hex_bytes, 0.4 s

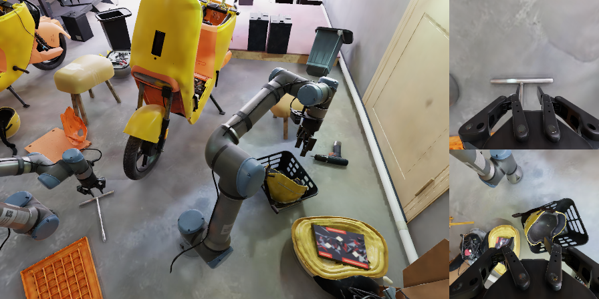R 331 822 742, -22 93 -31, -5 30 95, 70. L -684 1153 737, -1 100 0, 89 1 45, 41. Camera 1210, 0 74 67, 100 0 0

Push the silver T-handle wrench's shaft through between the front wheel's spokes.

80080080080080080033475678980C8037FE7E88A3
